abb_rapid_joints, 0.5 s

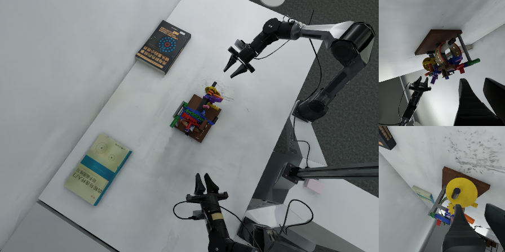R joints -15 103 -63 62 60 30, 389 -228 132, 33 71 -63, -89 1 -45, 35. L joints 25 72 -28 -79 59 -37, 281 217 177, 60 -65 -47, 80 49 36, 27. Camera 321 237 876, 13 -22 -97, -87 -49 0
T_ROB_R: MoveAbsJ [-14.9,103.3,-62.7,62.5,60.5,30.1], vmax, fine, tool0;
T_ROB_R: g_MoveTo 35.1;
T_ROB_L: MoveAbsJ [25.0,71.6,-27.8,-78.8,58.6,-37.4], vmax, fine, tool0;
T_ROB_L: g_MoveTo 26.6;

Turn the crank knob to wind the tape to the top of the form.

T_ROB_R: MoveAbsJ [-15.1,102.7,-63.4,63.1,61.1,30.6], vmax, fine, tool0;
T_ROB_R: g_MoveTo 35.5;
T_ROB_L: g_MoveTo 26.0;
